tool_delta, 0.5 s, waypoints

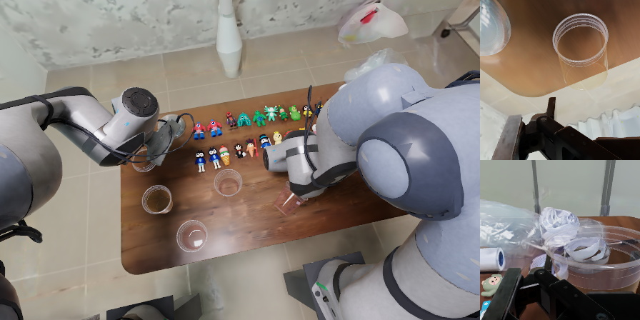R 406 746 358, 96 21 20, 20 0 -98, 81. L -351 710 353, -43 89 15, -31 1 -95, 88. Camera 852, 0 92 39, 100 0 0

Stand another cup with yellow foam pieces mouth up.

R499500501500501500501 L498493503500499500501
